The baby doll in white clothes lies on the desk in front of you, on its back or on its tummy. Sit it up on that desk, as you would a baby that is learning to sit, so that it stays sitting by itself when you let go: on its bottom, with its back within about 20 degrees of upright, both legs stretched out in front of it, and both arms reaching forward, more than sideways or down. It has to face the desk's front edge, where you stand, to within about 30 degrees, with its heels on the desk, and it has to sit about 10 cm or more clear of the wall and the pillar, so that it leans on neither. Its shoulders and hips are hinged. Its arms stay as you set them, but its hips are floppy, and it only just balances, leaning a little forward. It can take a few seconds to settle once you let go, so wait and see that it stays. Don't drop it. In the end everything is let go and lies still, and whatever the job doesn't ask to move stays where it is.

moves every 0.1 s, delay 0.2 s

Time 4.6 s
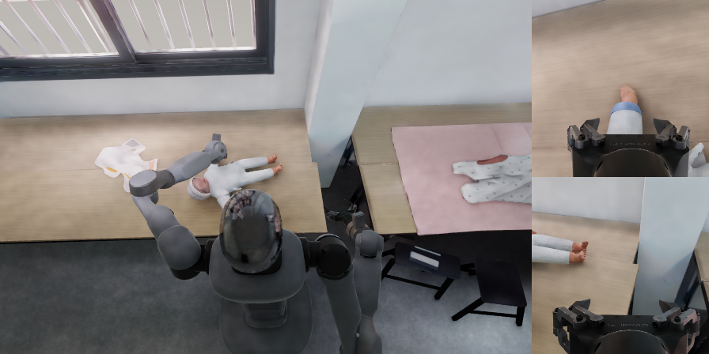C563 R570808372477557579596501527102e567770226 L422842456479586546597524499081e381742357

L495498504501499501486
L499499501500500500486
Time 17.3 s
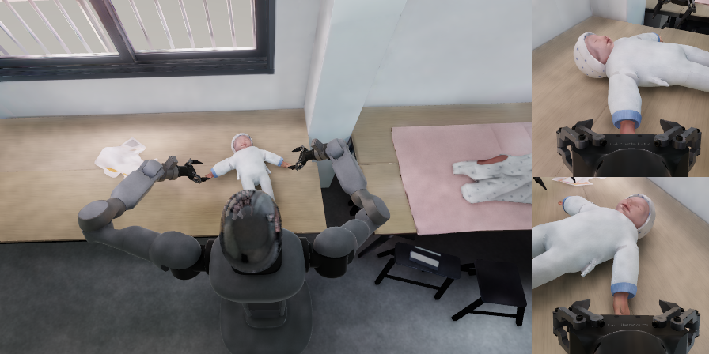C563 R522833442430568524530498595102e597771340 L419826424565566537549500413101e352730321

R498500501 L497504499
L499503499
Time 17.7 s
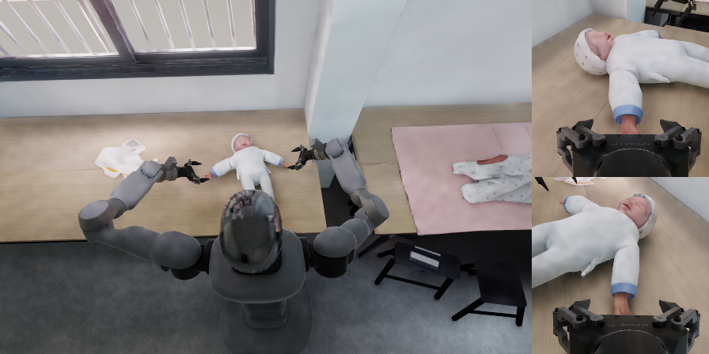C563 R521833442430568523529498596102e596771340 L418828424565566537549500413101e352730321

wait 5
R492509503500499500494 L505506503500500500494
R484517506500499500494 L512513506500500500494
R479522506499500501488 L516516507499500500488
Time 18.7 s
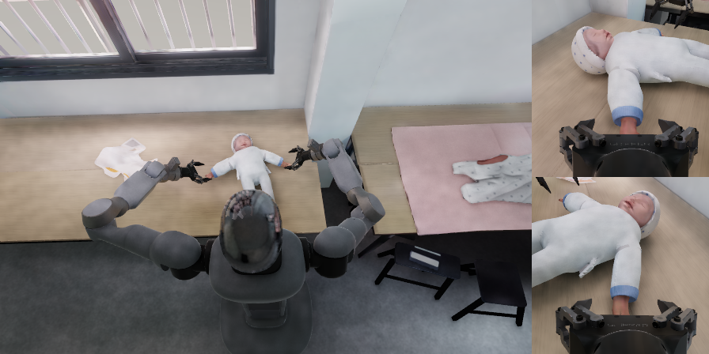C563 R517838444429567522528498596096e592772343 L421831425565567537549500413095e354732324

R480521507499500500489 L518519508499500501490
R488512504500500500488 L510512505500500500488
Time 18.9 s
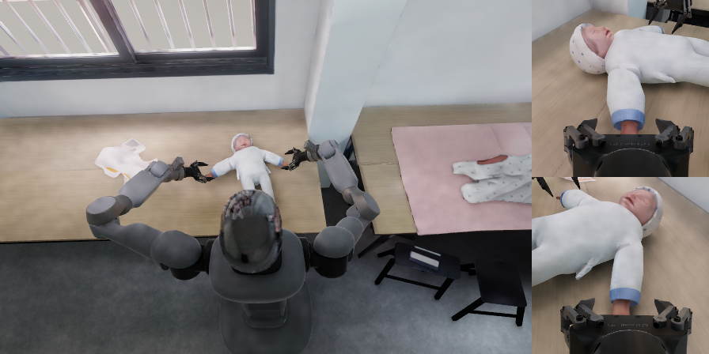C563 R513842445429567521527499596089e588774345 L424835427564567537550500413088e355734327

R497505501500500500488 L501503502500499500488
R502501501500501500488 L496500501500499500488
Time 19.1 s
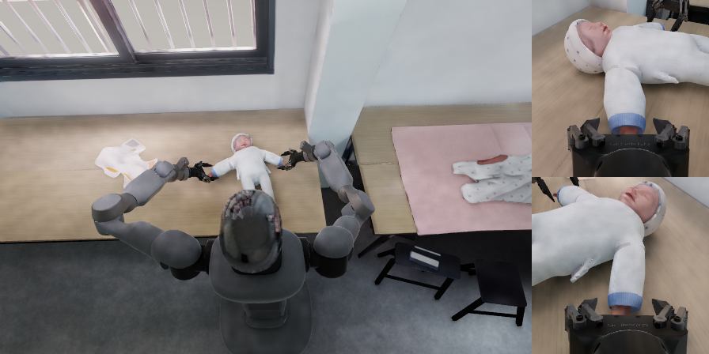C563 R509845446429567521527499596083e585775347 L427838428564567537549500413083e357736329

R502501501500501500488 L499499500500500500488
R502500500500500500488 L500499500500500500488
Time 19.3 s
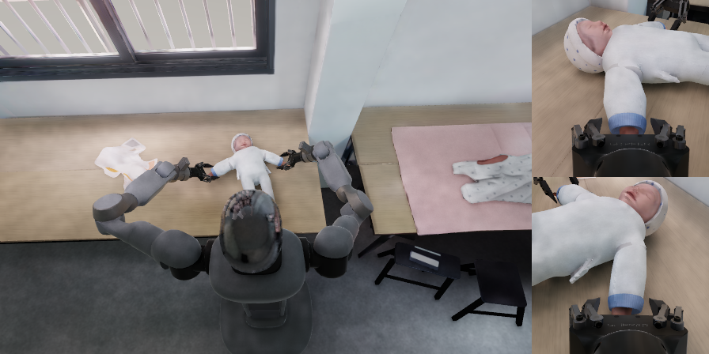C563 R508846446429567521527499596073e584775347 L428839429564567537550500413073e357736330

R502501500500500500488 L500499500500500500488
R502501500500500500488 L500499500500500500488
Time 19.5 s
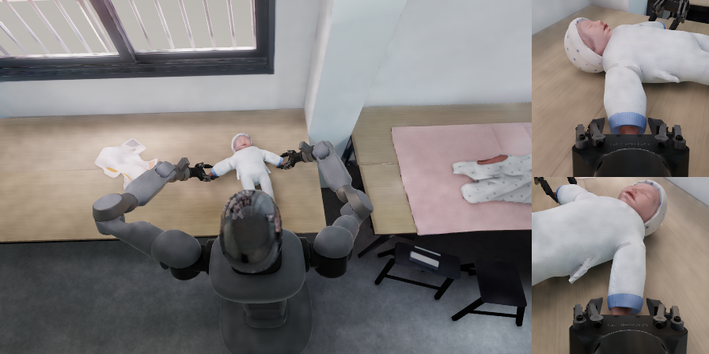C563 R508846446429567521527499596065e584775347 L428839429564567537550500413065e357736330

R501500500500500500488 L500499500500500500488
R501500500500500500488 L500500500500500500488
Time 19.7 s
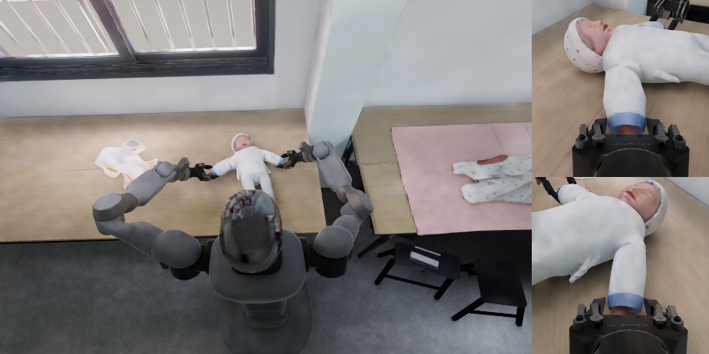C563 R508846446429567521527499596057e584775347 L428839428564567537550500413058e357736330

R501500500500500500488 L500500500500500500488
R501500500500500500488 L500500500500500500488
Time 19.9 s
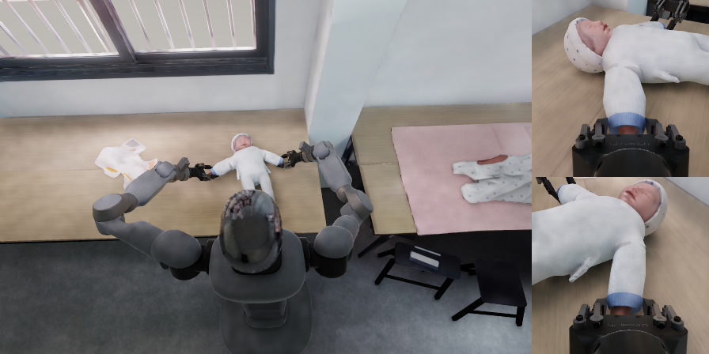C563 R508846446429567521527499596051e584775347 L428839428564567537550500413055e357736330

R501500500500500500488 L500500500500500500488
R501500500500500500488 L500500500500500500494
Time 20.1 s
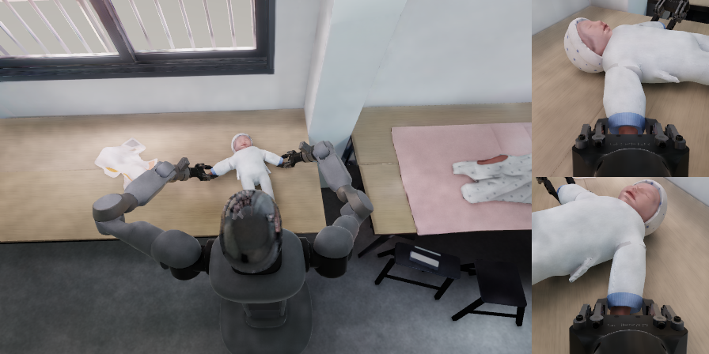C563 R508846446429567521527499596048e584775347 L428839428564567537550500413053e357736330

R500500500500500500488 L500500500500500500494
R500500500500500500494 L500500500500500500494
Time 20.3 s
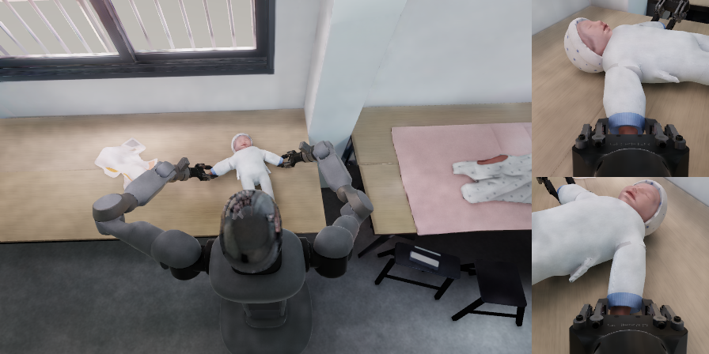C563 R508846446429567521527499596046e584775347 L428839428564567537550500413052e357736330

R500500500500501500494 L500500500500500500504
R502492500499500500494 L501492499500498500500
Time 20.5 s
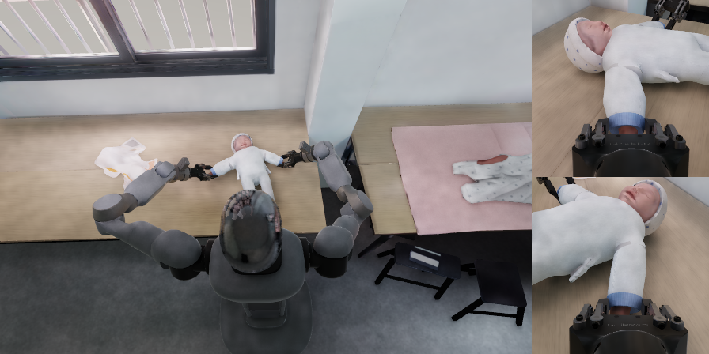C563 R508846446429567521527499596045e584775347 L428839428564567537550500413052e357736330

R503484500500499500504 L502485498500496500500
R501469504 L506473499500493500500
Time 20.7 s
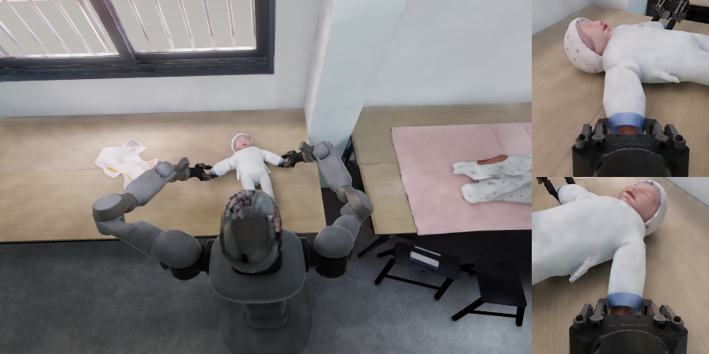C563 R508846446429567521527499596045e584775347 L428839428564567537550500413052e357736330

R499458506501498500500 L510465500500491500500
R492452509501497501500 L517462503501491499500e492495481
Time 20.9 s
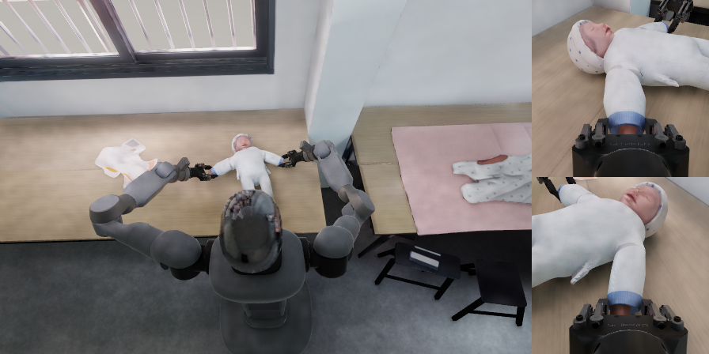C563 R509843445429568519526500596045e585774347 L428835427562568539554500416052e355734327

R486454511 L521464506502492499500e495499486
R479458511502498501500e492493512 L525467509501492499500
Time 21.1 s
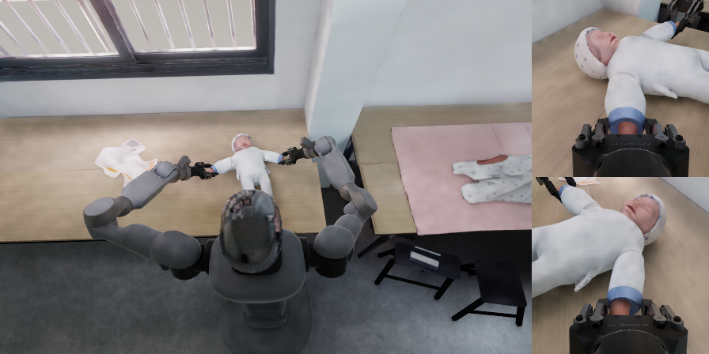C563 R509836446429568518525501597046e587772348 L430829428558569543560500420053e354732324

R472459511502497501500 L526469511501492499500
R467465511502497502500 L527474515502492499500
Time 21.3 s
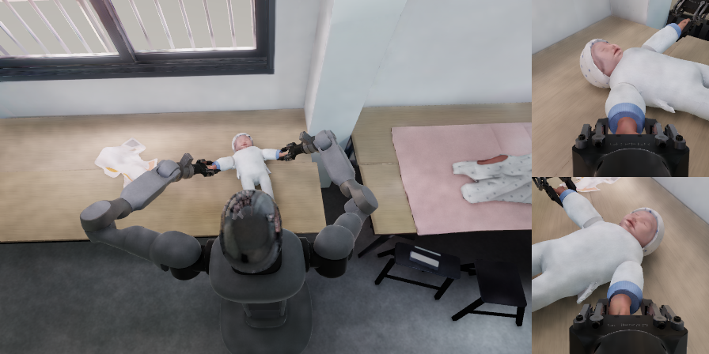C563 R507829447429568517524501597046e587770350 L433823429555569547565500424053e353732321

R468473509502497501500 L525480515502494499500
R473481506 L522485512501496499500
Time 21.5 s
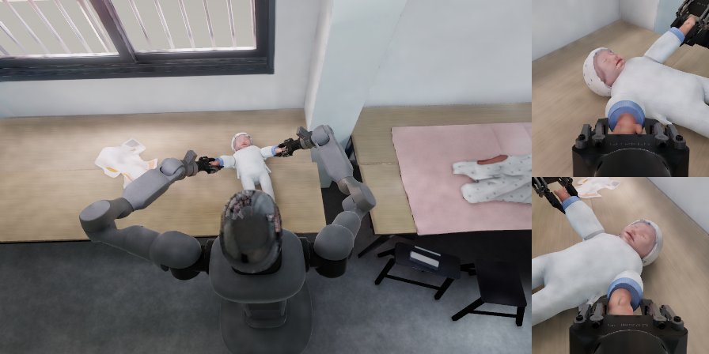C563 R502822449428568516523500597046e584768353 L437818432552569551570500429053e353732322

R481488503 L514490506
R483492502 L512493506501499499500
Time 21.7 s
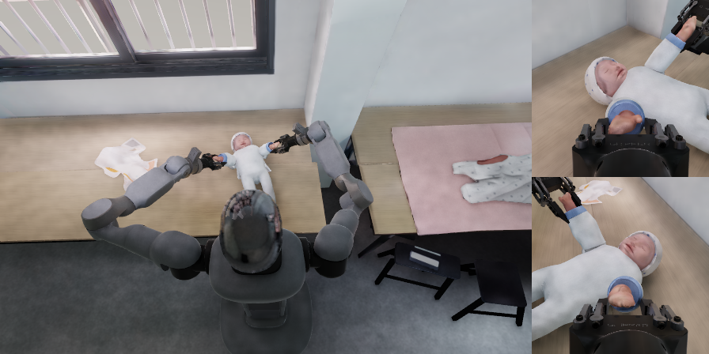C563 R498818451428568516522500598046e582767356 L441815435549568554574501432053e354733324

R484494503500498501500 L512494508500498499500
R482494503 L512495509500498499500
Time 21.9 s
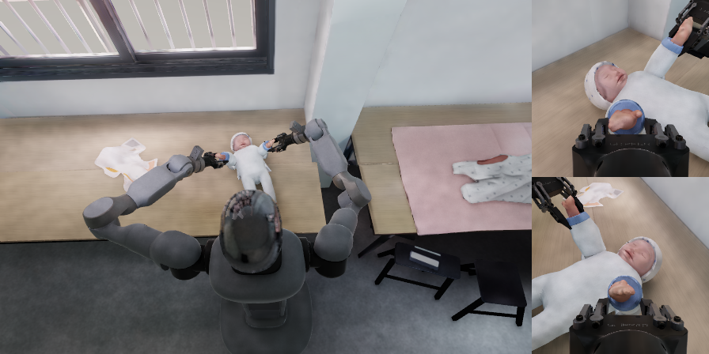C563 R495816452428568516521500598045e580766357 L443814436548568555575501433052e354733325

R484495502 L510496507501498499500
R486496501 L508497505
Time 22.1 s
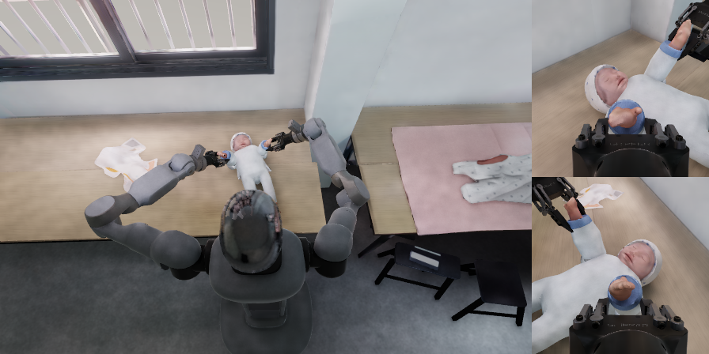C563 R493815453428567515520500598045e579766358 L444813437547568556576500435052e355734327

R487496500 L506497504500499500500
R488497500 L506498504
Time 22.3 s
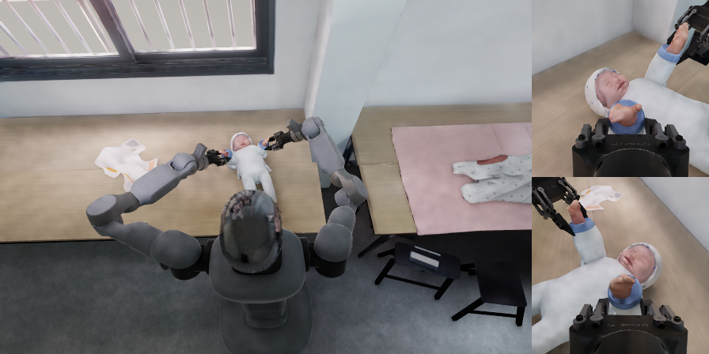C563 R491815453427567515520500598045e577766359 L446812439547568557577500436052e356734328

R488497500 L507497504500499499500
R488497500e496494506 L506497504
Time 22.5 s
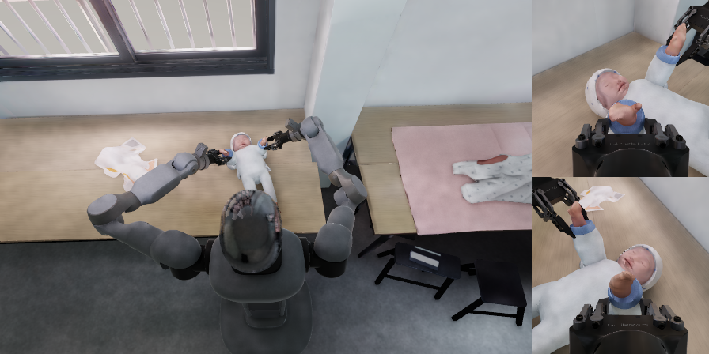C563 R490814453427567515520500598045e577766360 L446812439546568557577501437052e356734328

R489497500e497494505 L506497504501499500500e502494507
R494498499 L505498503e501494505
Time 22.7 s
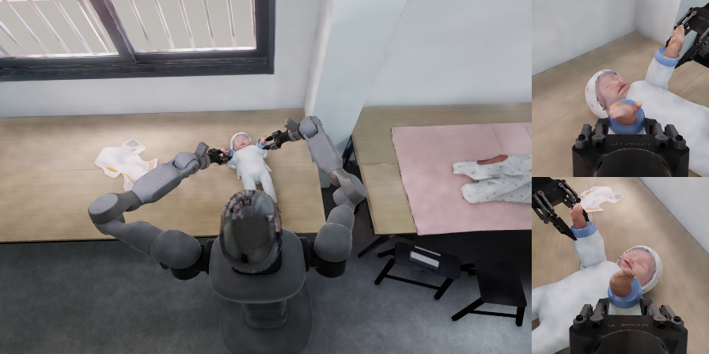C563 R489814454427567515520500598045e576765360 L447812440546568557578500437052e356735329

R495498499 L504498501
R495498499 L503498500
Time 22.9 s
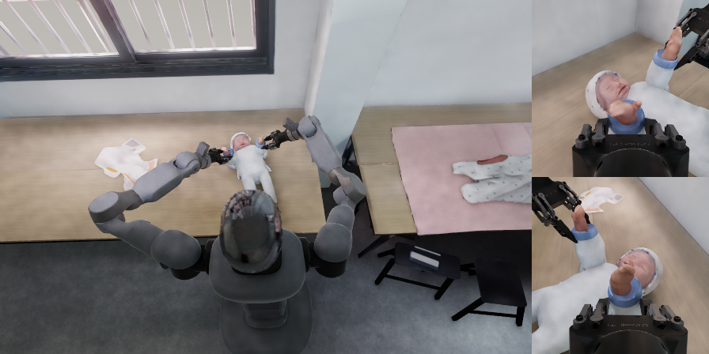C563 R487814454427567515520500598045e576764361 L448812441545568558579501438052e357734330

R495498499 L503498500
R495498499 L503498500
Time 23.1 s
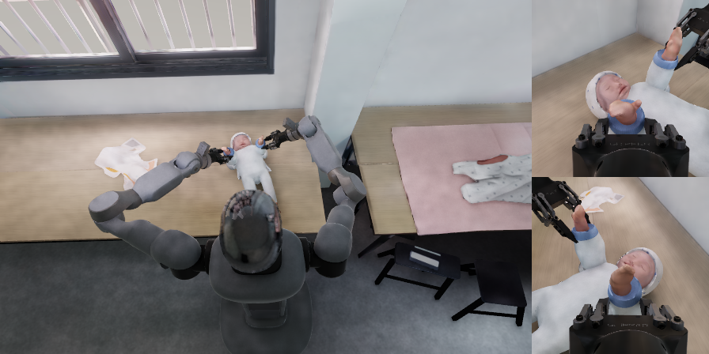C563 R487814454427567515520500598045e576764361 L448812441545568558579501438052e357733331

R495498499 L503498500
R495498499 L502498500
R497499499 L502499500
R498499499 L502499501
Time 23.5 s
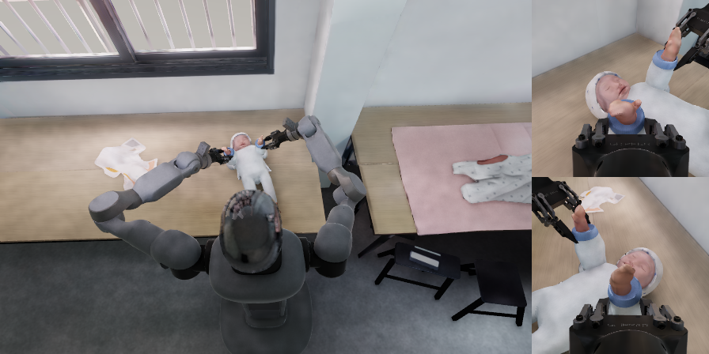C563 R487814454427567515520500598045e576764361 L448812441545568558579501438052e357733331

hold
hold
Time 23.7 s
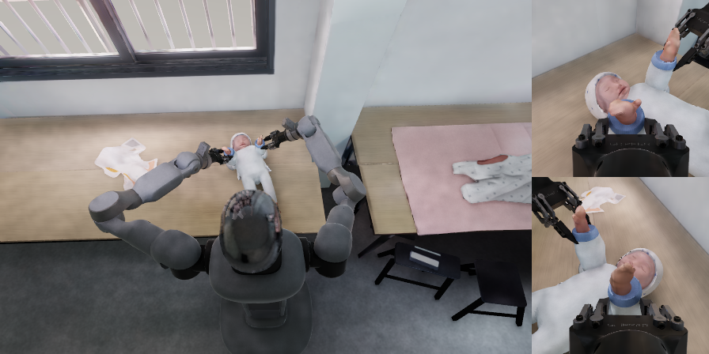C563 R486814454427567515519500598045e576764361 L448812441545568558578501438052e357733331

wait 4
R500500500500499500535 L499499500500500499528
R500500500500499500535 L499499500500500499528
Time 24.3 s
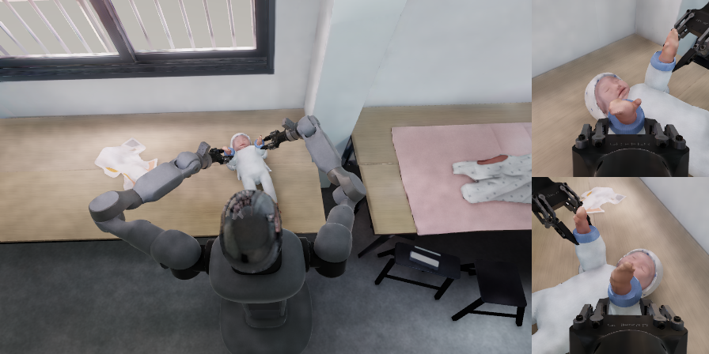C563 R486814454427567514519500598045e576764361 L448812441545568558578501438052e357733331

R501500501500500499526 L497502500499499501521
R503502501500500499508 L496504498499499501507
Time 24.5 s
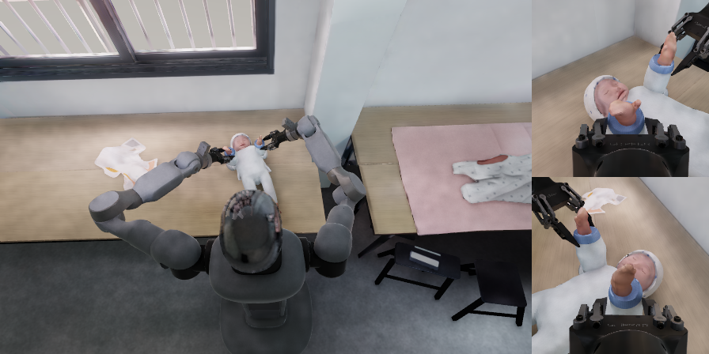C563 R486813453427567514518500598062e575764361 L449811441546567558578500438066e357733331

R503502501 L499503498
R503502501 L499502499
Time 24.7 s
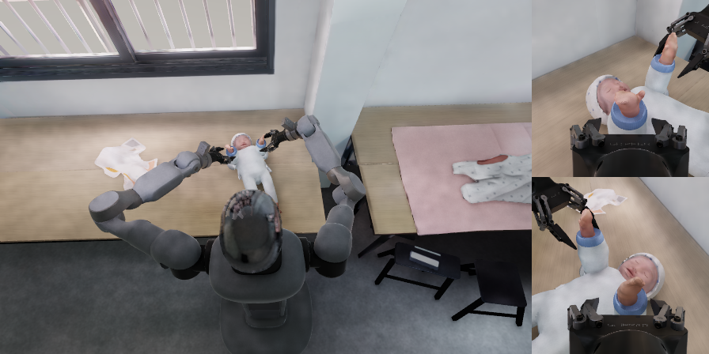C563 R485813453427567514518500598078e575764361 L449811441546567558579500438078e357733331

R502502500 L499503499
L499502499
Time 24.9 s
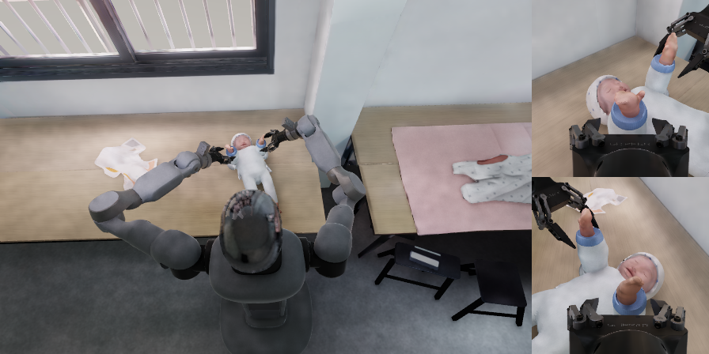C563 R486813454427567514518499598079e575764362 L449811441546567558579500438080e357733331

R495508502 L503512504
R488516504 L507522509
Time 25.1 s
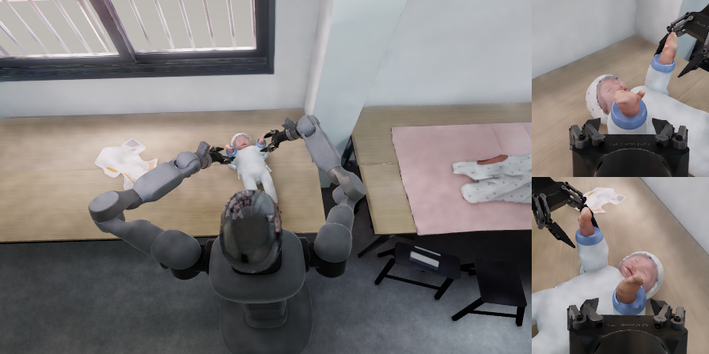C563 R486813454427567514518499598079e575764362 L449811441546567558579500438080e357733331

R484519504 L509525510
R486518503 L505522511
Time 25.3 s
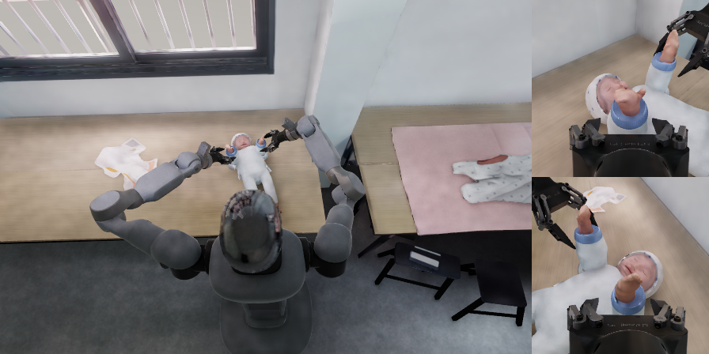C563 R486814454427567514518499598079e575764362 L449812442546567558579500438080e357734332

R493511502499501500460 L502512507500500500460
R497505500499501500460 L499504503500500500460
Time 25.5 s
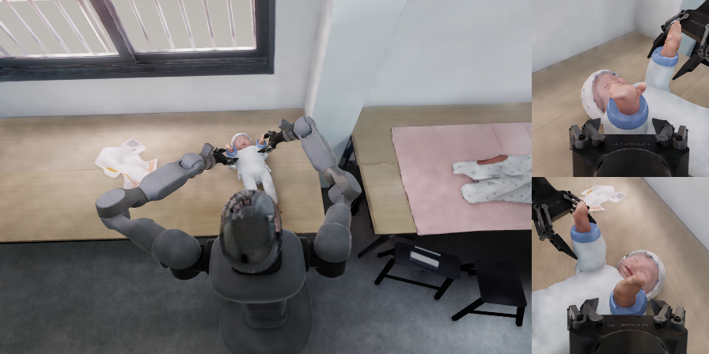C563 R482818455427567514518499598079e571765363 L452819444546567558578500438080e360736335

R499502500500500500460 L498500502500499500460
R499502499500500500460 L499500502500499500460
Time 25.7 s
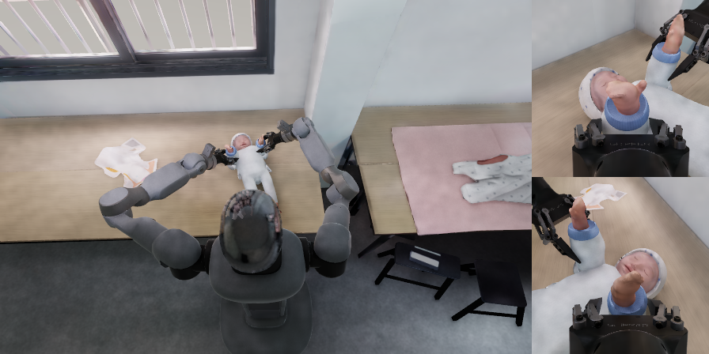C563 R481820456427567514518499598062e569765363 L452821445546568558578500438067e361738337

R499502499500500500460 L499500501500500500460
R499502499500500500460 L499500501500500501460
